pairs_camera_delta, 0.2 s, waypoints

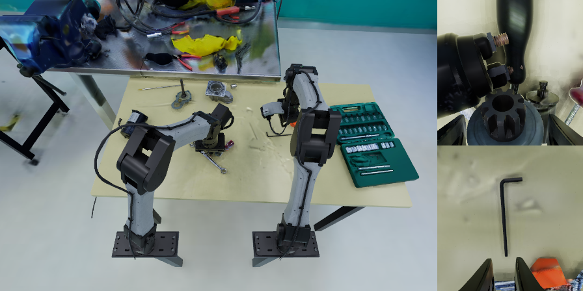R 257 -90 930, -1 52 85, -10 -85 52, 18. L -32 8 934, -1 28 96, 100 1 0, 62. Camera 845, -1 -51 -86

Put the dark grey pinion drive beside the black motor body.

R: position x=+0 y=+1 z=+3 rotation rx=-0.2 ry=+0.0 rz=+0.0 grip=+1 | L: position x=-1 y=+0 z=-1 rotation rx=-0.3 ry=+0.2 rz=+0.0 grip=+1
